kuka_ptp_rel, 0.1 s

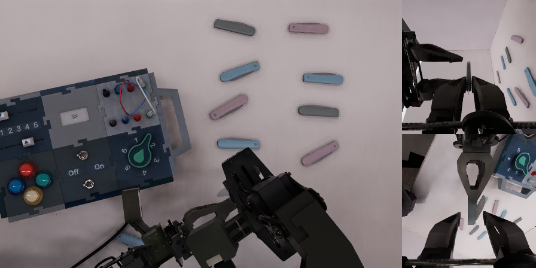R joints 31 -10 29 -2 70 -88, 252 -145 221, 1 1 -100, 86 50 1, 46. L joints -60 23 52 0 -75 -90, 237 -114 197, 50 -87 0, -1 0 -100, 8. Camera 301 -4 844, 8 -11 -99, -4 -99 11

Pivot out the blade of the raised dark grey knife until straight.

R: PTP_REL {A1 0.12, A2 -0.37, A3 0.05, A4 -0.01, A5 -0.06, A6 0.10}
R: GRIP(46.3)
L: GRIP(0.0)
